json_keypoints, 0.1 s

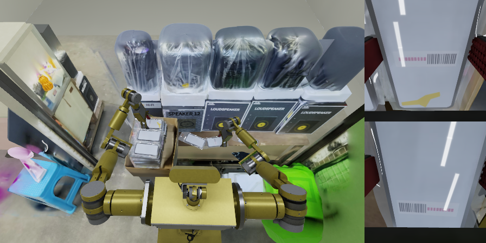R 577 -248 5, 4 17 -98, -99 -14 -6, 82. L 586 309 261, 1 -20 -98, 100 0 1, 74. Camera -128 23 1432, 53 3 -85, 2 -100 -2
{"right": {"points": [572.2, -268.6, 122.8, 627.2, -241.0, 7.9, 526.7, -255.8, 1.3]}, "left": {"points": [584.0, 333.0, 379.0, 632.9, 309.5, 262.1, 538.6, 309.2, 260.7]}}

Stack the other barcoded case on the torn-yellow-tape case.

{"right": {"points": [575.4, -267.2, 122.8, 628.9, -239.0, 7.1, 527.1, -253.8, 2.3]}, "left": {"points": [584.1, 333.0, 379.1, 627.5, 309.5, 262.1, 544.2, 309.2, 260.9]}}
